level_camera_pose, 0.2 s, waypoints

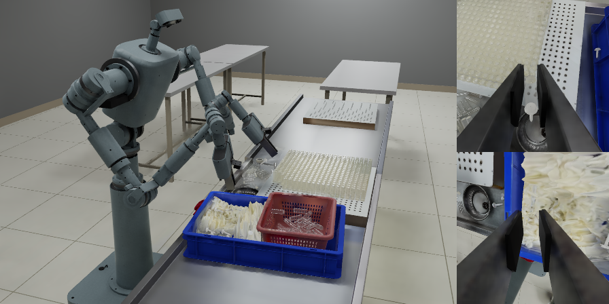R 9 719 1620, 20 94 26, -11 29 -95, 17. L 186 681 1864, 63 78 -3, -12 6 -99, 14. Camera 889, 0 34 94, 100 0 0
R502680655520594526489529405017 L547670716563578497488506401014

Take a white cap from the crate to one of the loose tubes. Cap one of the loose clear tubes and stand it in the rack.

R496684642512598515488516402018 L546674720577563513506512401000
